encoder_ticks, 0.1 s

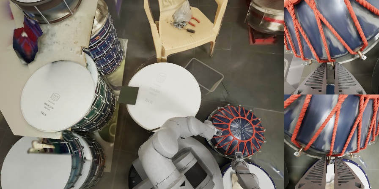R joints -6 -11 -120 -38 68 -18 -13, 486 -162 -203, 41 -1 -91, 76 -55 35, 24. L joints 10 12 107 -39 -54 26 11, 480 152 -202, 39 3 -92, -78 -53 -35, 23. Base. Camera 23 225 1204, 12 31 -94, 82 -57 -8
1978,1921,681,1620,2818,1839,1904,24,2159,2180,3264,1608,1436,2339,2170,23,0,0,2048

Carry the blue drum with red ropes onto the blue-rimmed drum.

1967,1932,680,1646,2814,1845,1917,0,2166,2167,3264,1634,1441,2328,2165,0,0,0,2048
